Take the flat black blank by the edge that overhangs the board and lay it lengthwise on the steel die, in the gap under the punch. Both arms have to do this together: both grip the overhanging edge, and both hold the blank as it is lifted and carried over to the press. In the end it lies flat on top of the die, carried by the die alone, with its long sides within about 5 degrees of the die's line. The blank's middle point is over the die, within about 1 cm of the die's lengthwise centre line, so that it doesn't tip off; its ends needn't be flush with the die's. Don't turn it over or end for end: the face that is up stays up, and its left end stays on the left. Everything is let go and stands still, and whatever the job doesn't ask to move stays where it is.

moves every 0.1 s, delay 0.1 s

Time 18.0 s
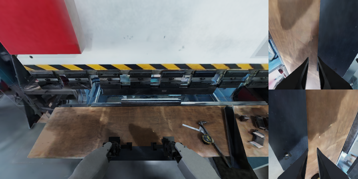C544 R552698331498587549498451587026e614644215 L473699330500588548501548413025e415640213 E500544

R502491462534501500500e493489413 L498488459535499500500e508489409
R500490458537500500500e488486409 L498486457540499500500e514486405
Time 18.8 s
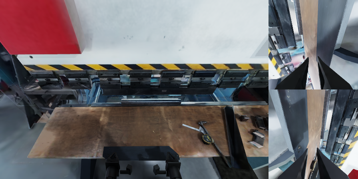C544 R554693315499536593499407536026e609639177 L473693314499537593500593463025e422636176 E500544

R499508456533500500500e469495470 L500504452535500500500e535497464
R499516469524500501500e473501485 L499512466526500500500e532503480
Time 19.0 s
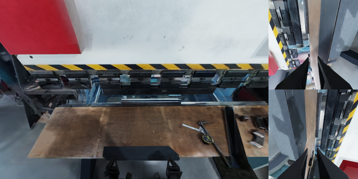C544 R554692309499518598499402518026e605637171 L473693307499519598500598481025e426634169 E500544

R499521483515500501500e476506497 L499518480517499500500e527507493
R499518496505500501500 L499517494506499500500
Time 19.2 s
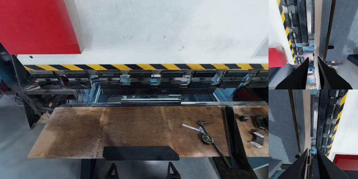C544 R554695303498503600499400503026e601637168 L473696300499504600500600496025e431635166 E500544

R500509505 L498507506
R500497508 L499495510
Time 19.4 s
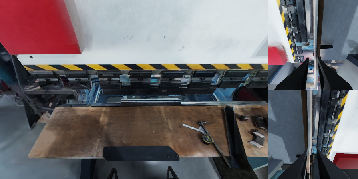C544 R554700301498502600499400502026e598638168 L474701298498502600500600498025e435636166 E500544

R501498506 L497496507
R499498502 L497498503
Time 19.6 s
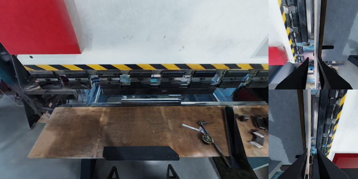C544 R554699303499501600499400501026e598639169 L474700300499501600500600499025e435636167 E500544

R499499501 L498498502
L498498502
